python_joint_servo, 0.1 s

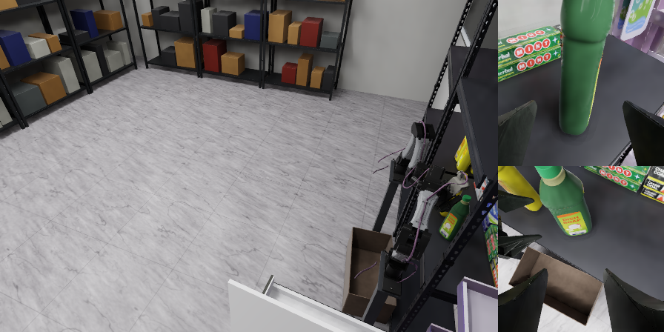R joints 79 56 69 -52 38 35, 132 -170 285, 71 50 -50, 50 -86 -14, 56. L joints -79 104 31 79 -35 0, 179 -1 141, 72 -68 9, -69 -72 7, 87. Camera -277 -1420 1267, -31 73 -61, 92 39 0
right.servo_j([1.385, 0.973, 1.205, -0.910, 0.656, 0.612])
right.gripper.move(0.056)
left.servo_j([-1.379, 1.811, 0.542, 1.375, -0.617, -0.007])
left.gripper.move(0.087)

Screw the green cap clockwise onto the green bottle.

left.servo_j([-1.385, 1.834, 0.505, 1.343, -0.597, -0.004])
